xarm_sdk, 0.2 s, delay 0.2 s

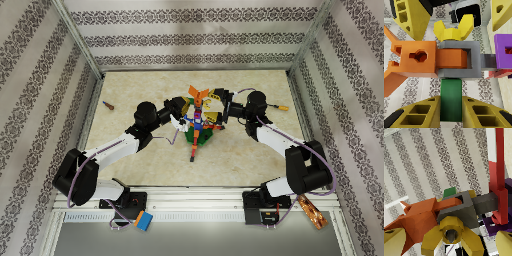R 310 -60 282, 24 97 0, -38 10 -92, 81. L 325 29 281, 60 -80 -4, -5 1 -100, 19. Camera -173 -11 966, 49 2 -87, 0 -100 -2
right.set_servo_cartesian([309.8, -60.1, 282.1, -89.8, 23.0, -13.7])
right.set_gripper_position(741)
left.set_servo_cartesian([324.6, 28.7, 280.8, -92.2, -1.8, -143.2])
left.set_gripper_position(171)

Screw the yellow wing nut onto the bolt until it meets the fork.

right.set_servo_cartesian([312.1, -60.7, 279.9, -89.9, -11.4, -14.5])
right.set_gripper_position(740)
left.set_gripper_position(0)
